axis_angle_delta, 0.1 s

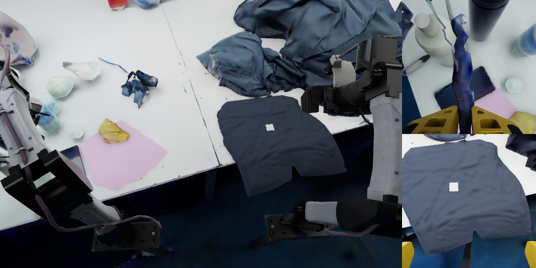R 276 -318 308, 45 2 -89, 0 -100 -2, 94. L 263 531 252, 5 45 -89, 100 -10 1, 9. Camera -105 46 849, 49 -3 -87, -5 -100 0

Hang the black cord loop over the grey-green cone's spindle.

right position: 0.0 0.0 0.0; rotation: 0.30 -0.83 -0.47 0.1
left position: 0.1 2.1 0.9; rotation: 0.46 -0.42 0.78 5.0; gripper: 0.0
